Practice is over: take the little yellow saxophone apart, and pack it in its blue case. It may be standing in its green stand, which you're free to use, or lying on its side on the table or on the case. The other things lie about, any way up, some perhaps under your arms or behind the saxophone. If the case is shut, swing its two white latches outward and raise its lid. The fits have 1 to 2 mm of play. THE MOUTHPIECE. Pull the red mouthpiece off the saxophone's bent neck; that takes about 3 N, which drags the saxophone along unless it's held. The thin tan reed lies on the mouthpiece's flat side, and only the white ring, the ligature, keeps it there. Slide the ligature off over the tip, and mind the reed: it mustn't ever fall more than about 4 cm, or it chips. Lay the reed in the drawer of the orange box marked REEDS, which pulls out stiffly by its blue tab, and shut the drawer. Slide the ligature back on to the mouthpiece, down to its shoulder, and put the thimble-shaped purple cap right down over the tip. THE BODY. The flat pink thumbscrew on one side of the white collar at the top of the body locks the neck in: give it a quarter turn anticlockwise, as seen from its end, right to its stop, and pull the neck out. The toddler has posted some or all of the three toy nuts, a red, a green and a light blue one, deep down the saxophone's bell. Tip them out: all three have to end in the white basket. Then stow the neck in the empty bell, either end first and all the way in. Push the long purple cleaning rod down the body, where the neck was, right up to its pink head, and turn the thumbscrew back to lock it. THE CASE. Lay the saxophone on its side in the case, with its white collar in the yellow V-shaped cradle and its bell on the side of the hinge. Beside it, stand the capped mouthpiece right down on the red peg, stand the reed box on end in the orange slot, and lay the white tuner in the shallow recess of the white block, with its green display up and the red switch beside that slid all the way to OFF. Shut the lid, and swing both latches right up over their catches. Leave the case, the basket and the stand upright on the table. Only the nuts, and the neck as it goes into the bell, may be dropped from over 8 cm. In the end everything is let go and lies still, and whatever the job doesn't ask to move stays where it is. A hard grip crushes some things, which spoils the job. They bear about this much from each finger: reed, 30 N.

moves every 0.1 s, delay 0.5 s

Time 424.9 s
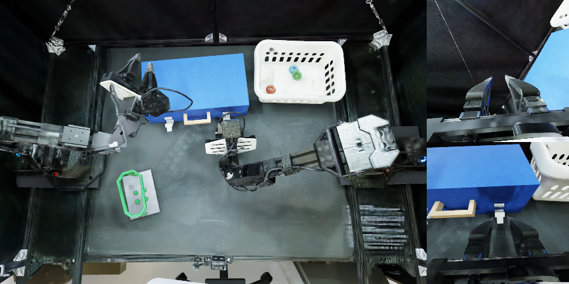C578 R510708312494553585600500506028 L457646335527509596551583478030

R500500499500500500494
R500500499500500500495
R500500500500500500495
R500500500500500500495
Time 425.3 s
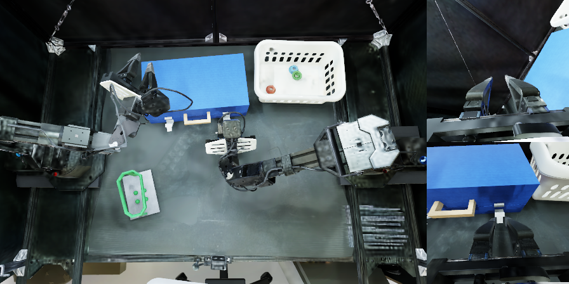C578 R510708312495553585600500506016 L457646335527509596551583478030

R500500500500500500505
hold
hold
hold
